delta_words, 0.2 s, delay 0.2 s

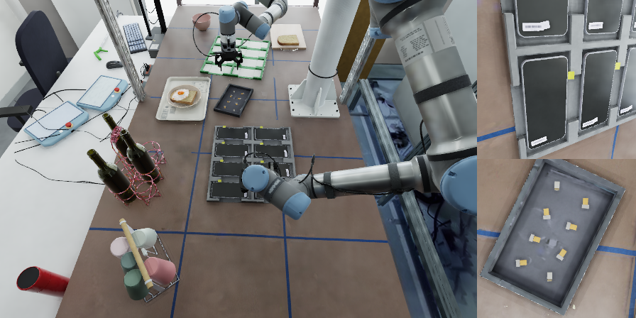R -58 856 1218, 1 100 1, -100 1 -9, 88. L 146 857 492, 34 83 44, 4 -47 88, 88. Camera 995, -1 82 58, 100 1 0

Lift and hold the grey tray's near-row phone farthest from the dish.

R left 3 down 1 near 17 ccw 2 L right 0 tipaway 0
